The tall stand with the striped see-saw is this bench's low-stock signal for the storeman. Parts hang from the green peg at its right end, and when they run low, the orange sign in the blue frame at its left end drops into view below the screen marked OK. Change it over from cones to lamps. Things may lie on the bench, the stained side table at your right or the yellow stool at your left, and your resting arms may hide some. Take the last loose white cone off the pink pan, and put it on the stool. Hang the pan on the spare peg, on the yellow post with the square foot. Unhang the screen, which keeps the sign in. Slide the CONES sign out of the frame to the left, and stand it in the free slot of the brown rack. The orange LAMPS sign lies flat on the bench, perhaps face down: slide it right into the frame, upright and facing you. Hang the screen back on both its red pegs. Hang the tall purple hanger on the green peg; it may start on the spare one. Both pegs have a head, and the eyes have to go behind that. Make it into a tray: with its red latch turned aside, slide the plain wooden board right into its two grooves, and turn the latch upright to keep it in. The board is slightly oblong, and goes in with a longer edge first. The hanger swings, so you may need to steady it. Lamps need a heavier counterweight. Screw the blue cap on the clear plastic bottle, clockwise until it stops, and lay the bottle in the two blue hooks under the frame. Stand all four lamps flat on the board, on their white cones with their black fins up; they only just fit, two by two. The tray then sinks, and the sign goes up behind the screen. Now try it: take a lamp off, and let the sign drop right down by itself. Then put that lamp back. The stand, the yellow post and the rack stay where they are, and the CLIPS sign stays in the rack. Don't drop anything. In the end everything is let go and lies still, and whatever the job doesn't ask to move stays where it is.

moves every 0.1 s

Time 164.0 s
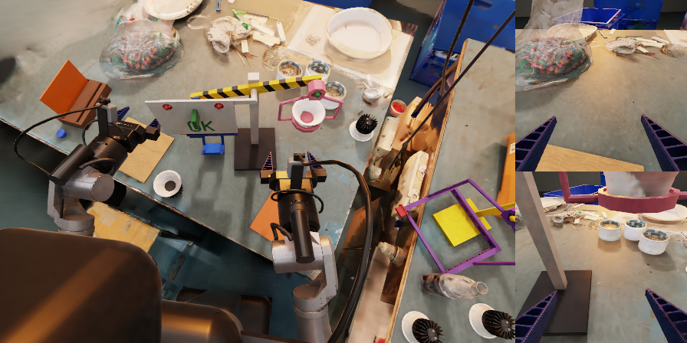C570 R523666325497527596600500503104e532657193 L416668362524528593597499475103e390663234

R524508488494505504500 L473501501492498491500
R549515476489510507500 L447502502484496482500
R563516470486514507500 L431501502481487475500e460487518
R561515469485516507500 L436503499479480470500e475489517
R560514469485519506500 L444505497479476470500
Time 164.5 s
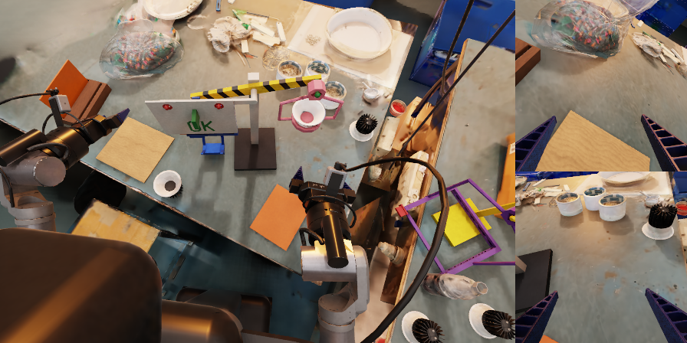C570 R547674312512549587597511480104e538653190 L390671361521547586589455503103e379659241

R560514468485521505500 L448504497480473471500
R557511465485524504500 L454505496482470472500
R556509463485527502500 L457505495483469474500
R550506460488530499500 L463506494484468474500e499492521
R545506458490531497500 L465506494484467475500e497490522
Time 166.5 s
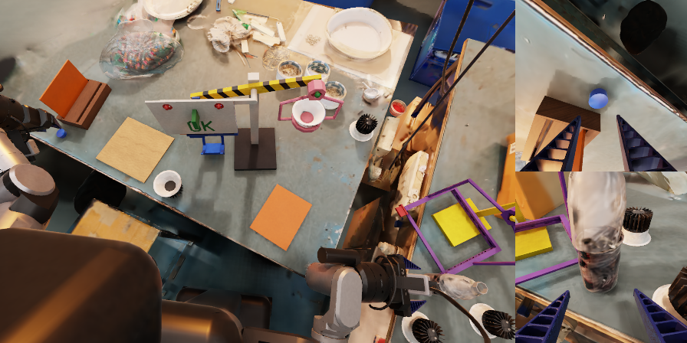C570 R610686238594534496495500400077e528652180 L335685353493597524403499476045e379628282

Re509496498
hold
hold
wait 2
R513504500 L500514502
R524510501 L501528503
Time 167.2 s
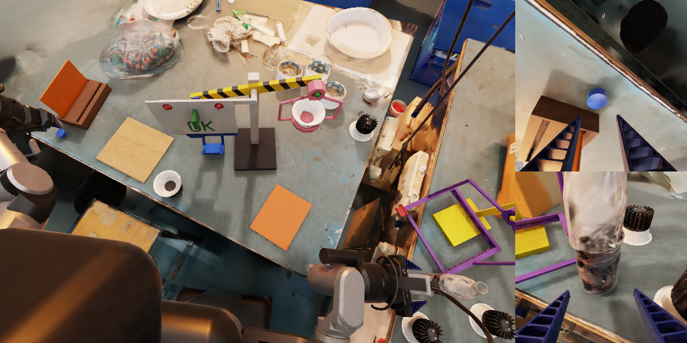C570 R612688238594535496495500400077e531651179 L335688354493597524403499475045e378627282

R530510501 L502528501
R527509501 L502518501
R519505500 L500509502
R508502501500500499461 L500504501500500499472
R502500502500500500461 L500501500500500500472
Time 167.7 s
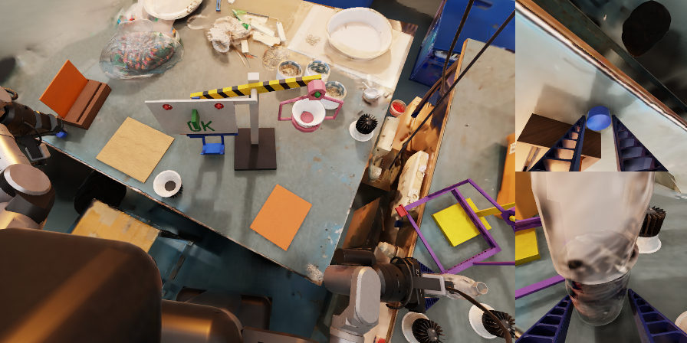C570 R622692238594534495495499400056e536650181 L335695355494597523403500475031e377627282

R500499503501500500475 L500500500500500500484
R500499502501500500489 L500500500500500500489
R500499502501500500489 L500501500500500500489
R500499502500500500489 L500500500500500500489
R496482501 L501483497
R492464499 L501465493
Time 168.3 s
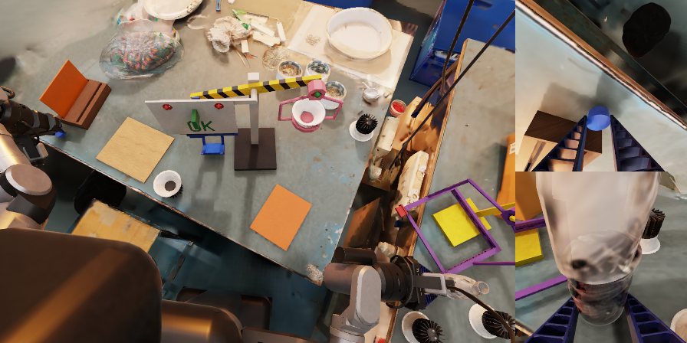C570 R620688238593535495495499400050e536650181 L336691354495597523403500475029e378628282

R496471499 L499473498
R499490499 L499490501
hold
hold
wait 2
R482499521496488500490 L479483513508494507490
